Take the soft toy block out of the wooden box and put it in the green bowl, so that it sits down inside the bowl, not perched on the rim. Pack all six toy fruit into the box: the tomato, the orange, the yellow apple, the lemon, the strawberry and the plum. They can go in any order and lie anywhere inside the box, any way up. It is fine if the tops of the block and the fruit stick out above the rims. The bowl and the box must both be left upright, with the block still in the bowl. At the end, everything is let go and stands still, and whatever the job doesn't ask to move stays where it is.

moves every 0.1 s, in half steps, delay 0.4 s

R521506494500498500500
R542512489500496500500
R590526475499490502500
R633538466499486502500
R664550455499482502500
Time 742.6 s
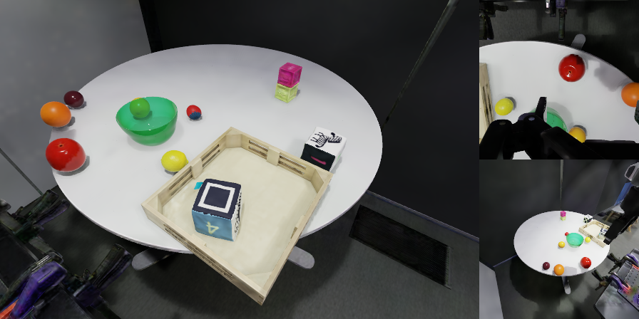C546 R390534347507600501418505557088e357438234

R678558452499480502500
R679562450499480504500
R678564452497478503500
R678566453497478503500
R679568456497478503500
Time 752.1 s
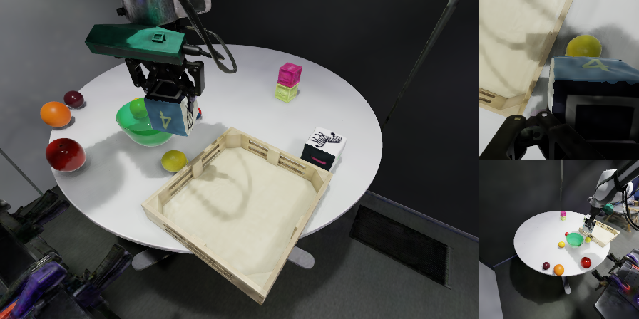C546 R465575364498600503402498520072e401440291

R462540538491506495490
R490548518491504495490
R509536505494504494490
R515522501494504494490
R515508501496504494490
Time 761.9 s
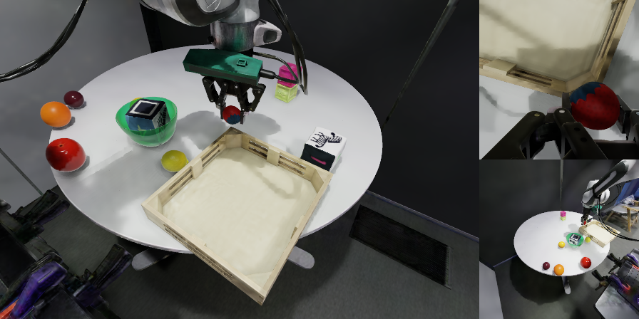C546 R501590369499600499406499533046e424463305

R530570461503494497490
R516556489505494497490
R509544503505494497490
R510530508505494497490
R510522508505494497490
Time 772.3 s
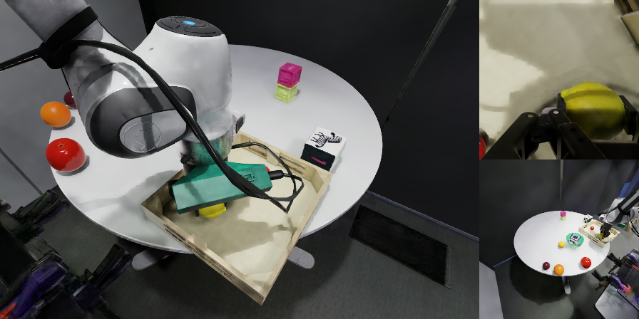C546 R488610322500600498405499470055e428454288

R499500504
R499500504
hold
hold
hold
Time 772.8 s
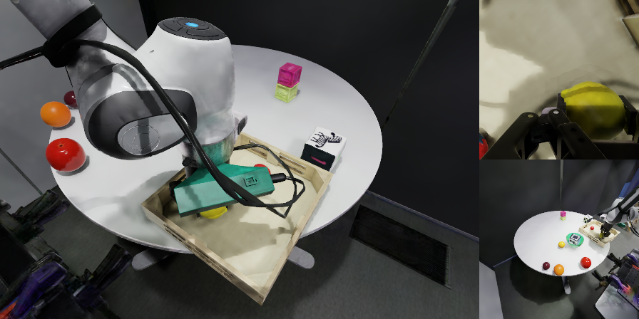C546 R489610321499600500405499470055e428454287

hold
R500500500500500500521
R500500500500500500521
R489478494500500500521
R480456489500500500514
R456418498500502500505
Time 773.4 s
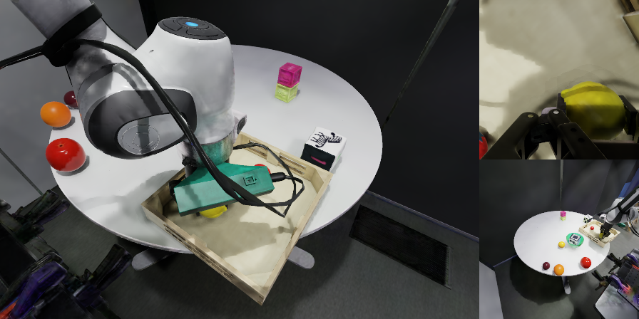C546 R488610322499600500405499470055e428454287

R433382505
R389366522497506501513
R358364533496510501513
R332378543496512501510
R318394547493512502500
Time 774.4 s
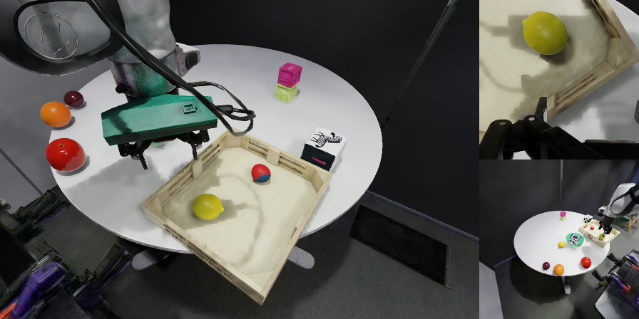C546 R466587334500600501404500472088e405439281

R316460534496516499500
R319476533496516499500
R323490532494516498500
R351516524494516498500
R377538516494514498500
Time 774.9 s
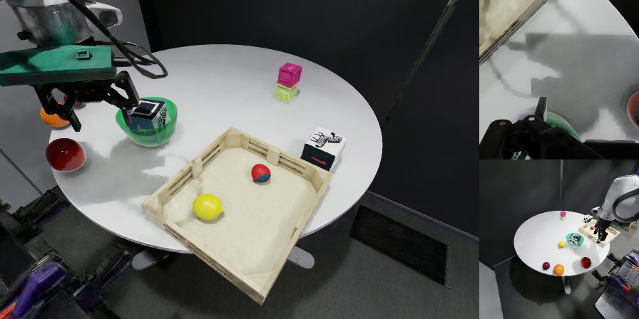C546 R433578348498600499402498478088e387433277

R425554503496512499500
R464568494497508497500
R490564491497506497500
R499558489497504497500
R503542491
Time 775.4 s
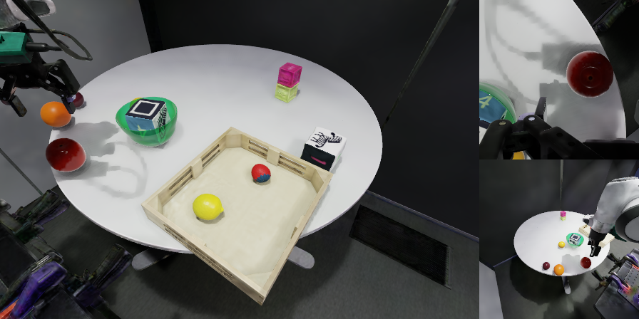C546 R403579357498600498401498484088e380433277

R507530492
R506518494
R508508494
R508504496
R508502496
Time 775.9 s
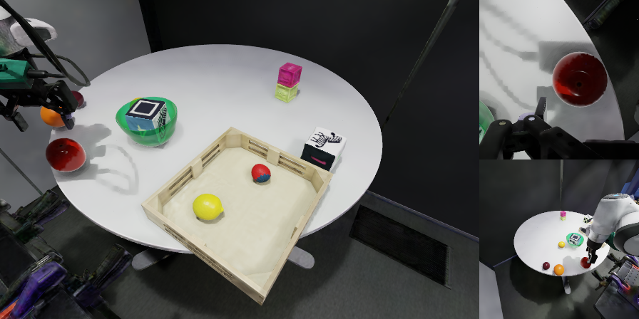C546 R399588356497600497401497485088e385435285

R508500496
R508500496
R506500496
R503500497
hold
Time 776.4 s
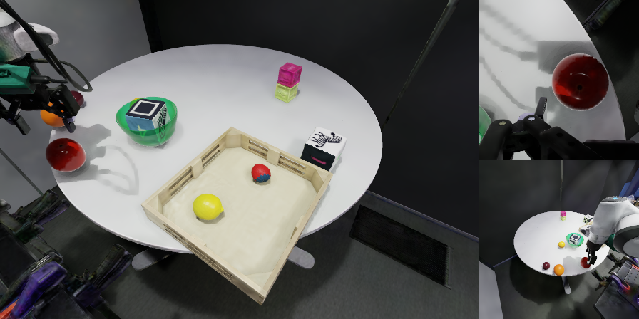C546 R399590356497600497401497486088e387435286

hold
R496500499
R496500499
hold
hold
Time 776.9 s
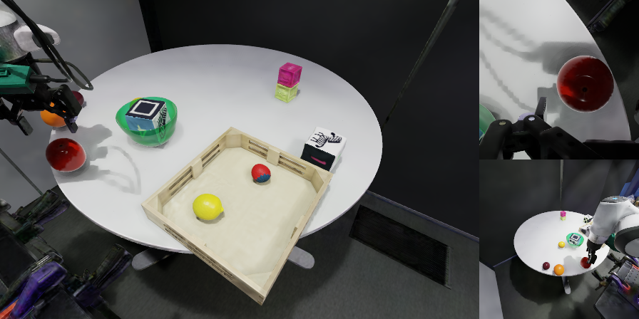C546 R401590356499600497401499487088e387435286

hold
hold
R500520500
R499542504
R499574504
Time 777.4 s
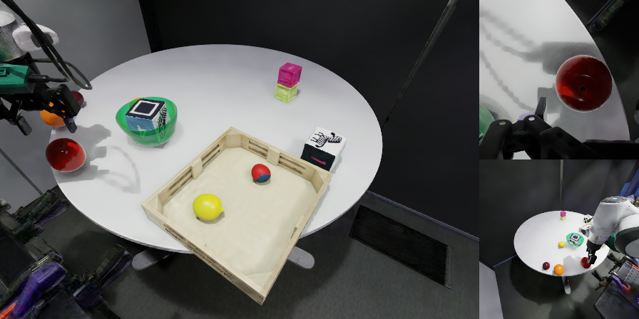C546 R400590356499600497401499487088e387436287

R496600505
R496602505
R495596509
R496574513
R499552516
R499530516
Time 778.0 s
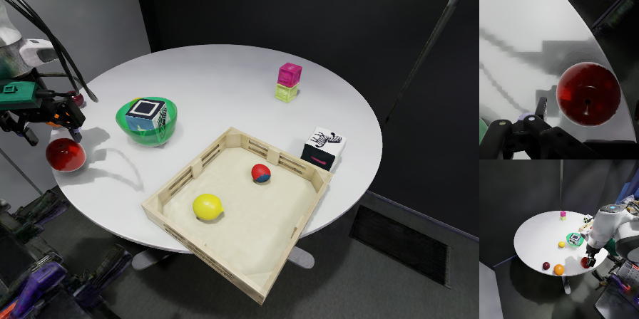C546 R401599354501600497401500486088e392439293

R501514517
R501504515502502501460
R502500513502502501460
R501500511502500501460
R501500509502500501460
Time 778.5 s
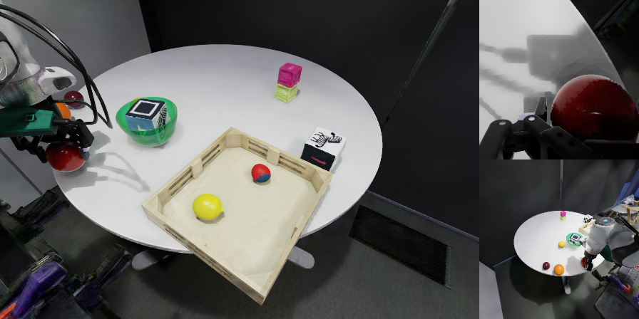C546 R400610354499600496401498487088e397446304

R496480492502500501460
R492458479502500501460
R509420472502500501460
R531384464
R580370450
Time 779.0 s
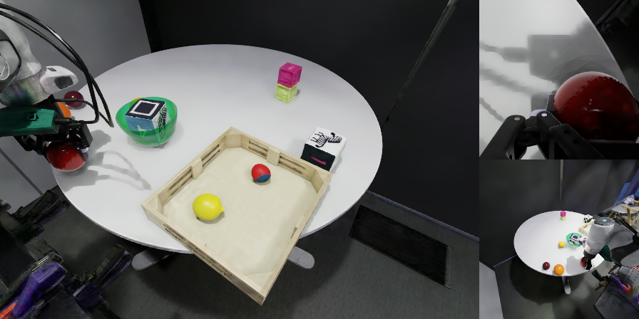C546 R400610355499600496401499487072e397446303

R618368436
R647388420497496495490
R657408415
R657432413
R659450416500496500490
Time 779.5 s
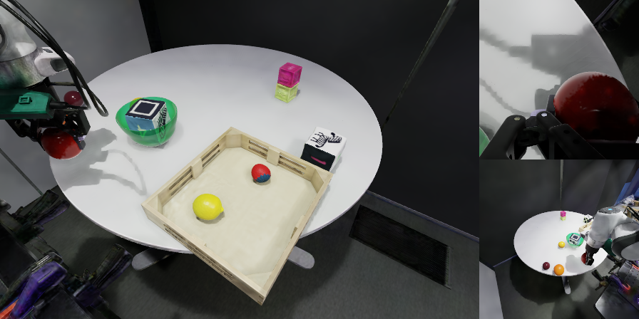C546 R405598355497600498401497488072e395440293

R658466417
R659474422
R660484424
R660494429
R662510431501496504490
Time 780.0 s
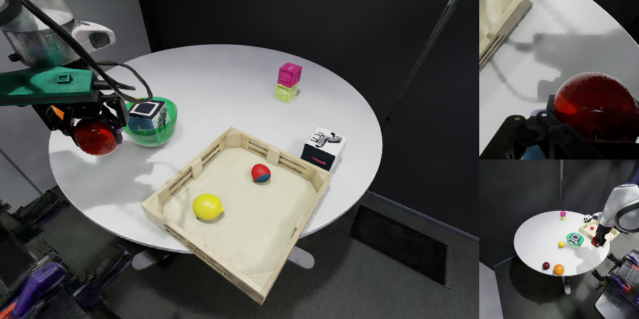C546 R436585342501600498401501488072e391434279

R663522434500496506490
R663536434500494506490
R665544435500494506490
R662558438500494506490
R657570440500494506490
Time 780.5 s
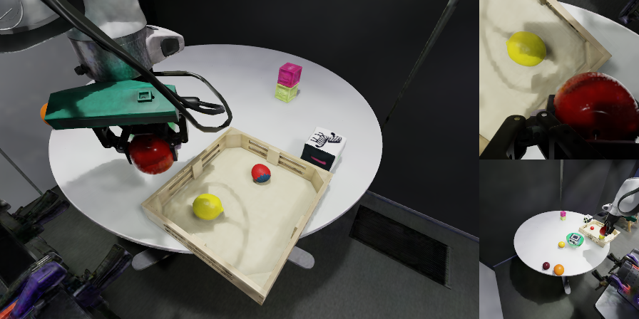C546 R464581329502600499401502489072e398435276

R631584453500494506490
R607594464500494506490
R569590483501494504490
R544582495501494503490
R525562502502494501490
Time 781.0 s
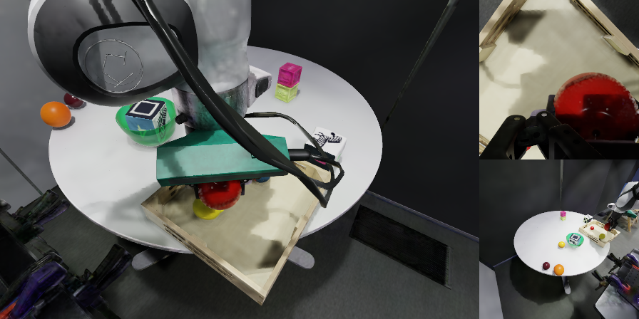C546 R497589314502600499401502490072e418444278

R516546503502494501490
R512530502502494501490
R511522499502494501490
R509512499503494499490
R509506499503494499490
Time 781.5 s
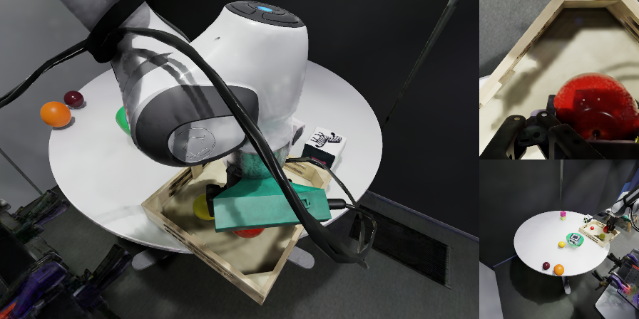C546 R507604311500600499401500489072e432455280

R507502498
R507500498
R505500497
R505500497
R503500497
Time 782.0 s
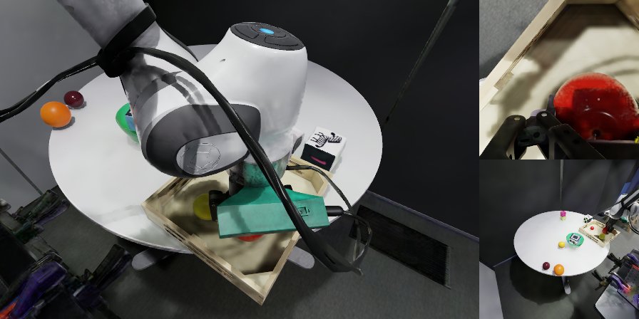C546 R507608311500600499401499489072e435458281

hold
hold
hold
R499500504
R499500504
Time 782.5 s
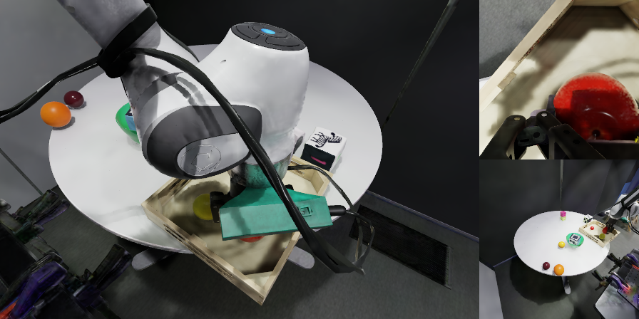C546 R508608310500600499401500487072e435458281

hold
hold
hold
R500500500500502500517
R500500500500502500517
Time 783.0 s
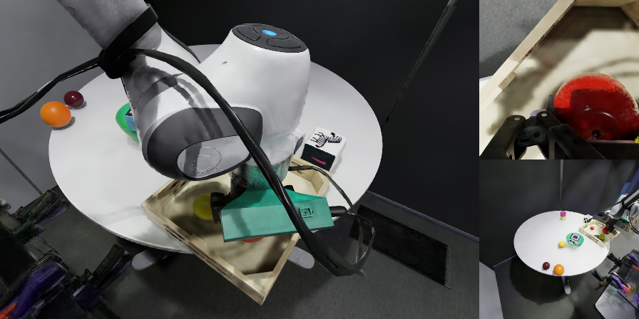C546 R508608311500600500401500486072e435458280

R491480497500502500517
R479458493500502500510
R465428510
R449400527497500501500
R420388564495500503500
R398386593491500503500
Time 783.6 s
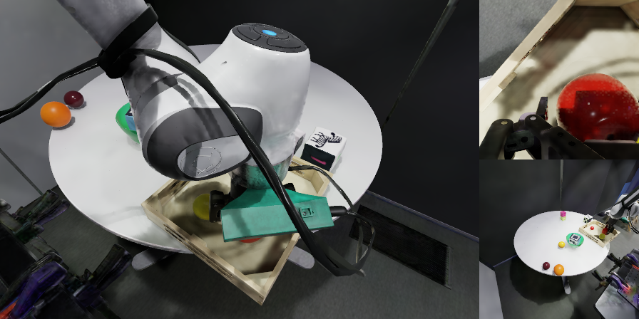C546 R508608311500600500401500486087e434457280

R380400614489500503500
R373414622487500500500
R374430620485500499500
R378440613485502499500
R379448610485502499500
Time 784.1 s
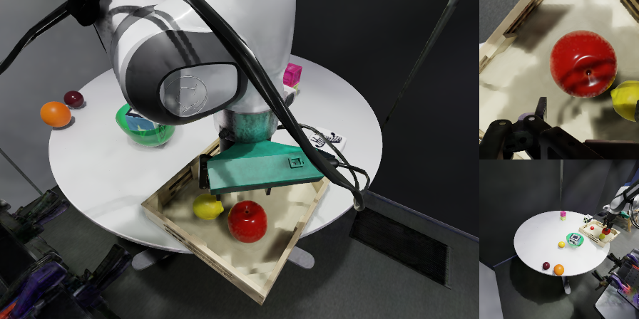C546 R502594322500600500401500485088e426450281

R384452609484502497500
R387456612484502497500
R390458617484502497500
R391464620484502497500
R395470621485500495500
